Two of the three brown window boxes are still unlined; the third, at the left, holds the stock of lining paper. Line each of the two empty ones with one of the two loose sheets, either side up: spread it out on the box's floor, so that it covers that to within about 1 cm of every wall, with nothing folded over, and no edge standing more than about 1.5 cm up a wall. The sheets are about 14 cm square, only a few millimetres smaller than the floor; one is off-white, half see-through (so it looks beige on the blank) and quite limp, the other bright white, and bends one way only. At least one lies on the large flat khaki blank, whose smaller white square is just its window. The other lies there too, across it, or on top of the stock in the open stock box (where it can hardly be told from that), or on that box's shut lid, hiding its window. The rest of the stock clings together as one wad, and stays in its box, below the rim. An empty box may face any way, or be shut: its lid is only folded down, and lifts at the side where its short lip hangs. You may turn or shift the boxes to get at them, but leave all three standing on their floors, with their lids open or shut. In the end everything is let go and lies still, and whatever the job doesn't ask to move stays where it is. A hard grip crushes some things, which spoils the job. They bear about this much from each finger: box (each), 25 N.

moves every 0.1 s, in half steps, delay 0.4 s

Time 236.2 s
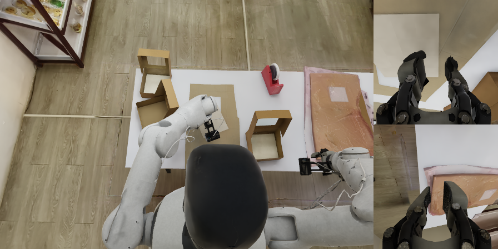C571 R642761299495596528491472596020e612640244 L521803352501600500407501463029e480697302

L500514502
L500514502
L502514500
L502514500
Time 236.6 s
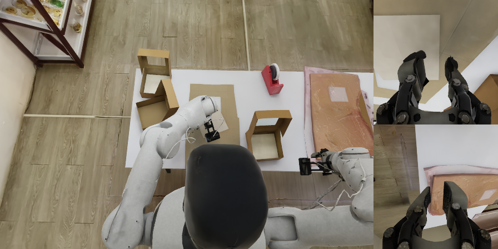C571 R642761299495596528491472596020e612640244 L522806353501600500407501463029e480699302

L500512500
L500512500
L500512500
L500510500
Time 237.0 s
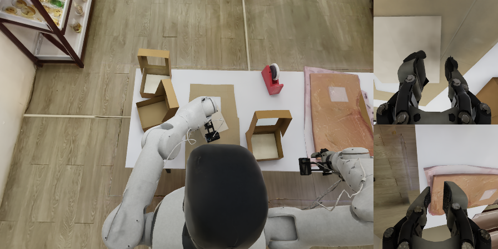C571 R642761299495596528491472596020e612640244 L522808353501600500407501463029e481702301

L498508500
L500508500
L500508500
L500508500
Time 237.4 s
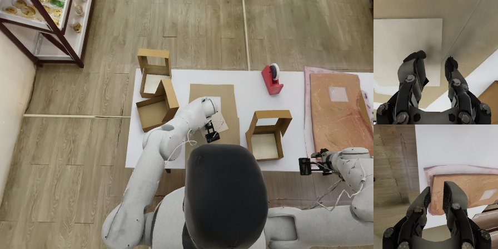C571 R642761299495596528491472596020e612640244 L522810353501600500407501463029e482705301

L498508500
L500500500
L500500500
hold
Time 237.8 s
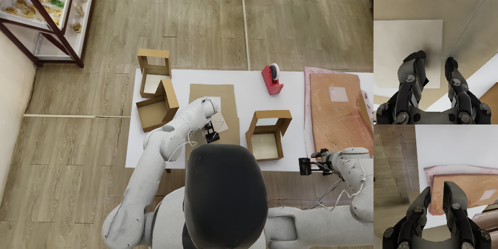C571 R642761299495596528491472596020e612640244 L522812353501600500407501463028e482706301

hold
L500500500500500500494
L500500500500500500494
L500500500500500500488
L500500500500500500488
L500500500500500500489
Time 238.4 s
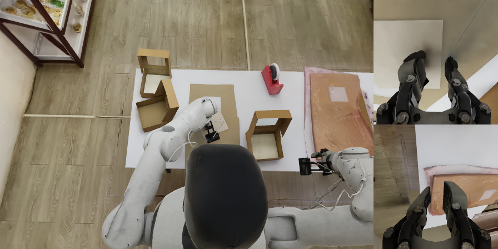C571 R642761299495596528491472596020e612640244 L522812353501600500407501463027e482706300

L500500500500500500491
L500500500500500500493
L500500500500500500494
L500500500500500500495
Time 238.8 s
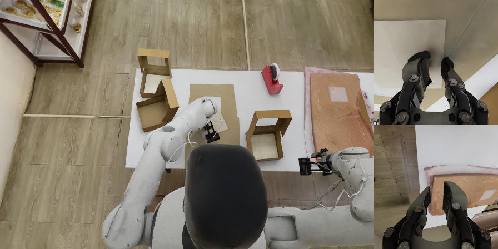C571 R642761299495596528491472596020e612640244 L522812353501600500407501463014e482706300

L500500500500500500495
L504470501500500500507
L508440503
L520410514
